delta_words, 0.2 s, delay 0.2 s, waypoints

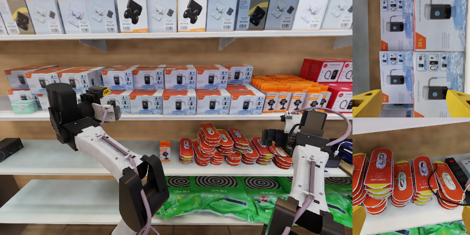R 410 335 581, 13 38 91, 99 3 -16, 93. L -245 185 584, 42 -3 91, 1 100 3, 62. Camera 568, 0 39 92, 100 0 0

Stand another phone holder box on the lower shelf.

R right 74 up 87 tipaway 1 ccw 8 tipright 3 open 1 L right 0 tipaway 0 close 1
